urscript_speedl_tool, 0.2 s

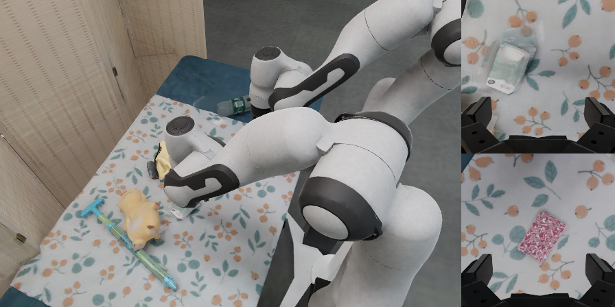R 103 898 761, 0 100 -1, 29 -1 -96, 85. L -118 918 521, 0 100 0, 95 0 -32, 85. Camera 1068, 0 80 60, 100 0 0

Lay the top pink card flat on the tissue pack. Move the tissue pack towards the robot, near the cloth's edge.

speedl(in_tool([-0.012, 0.005, 0.046, 0.01, 0.01, 0.29]), a=5) # right
rq_move(0) # right
speedl(in_tool([0.055, -0.050, 0.059, 0.00, 0.00, 0.00]), a=5) # left
rq_move(0) # left
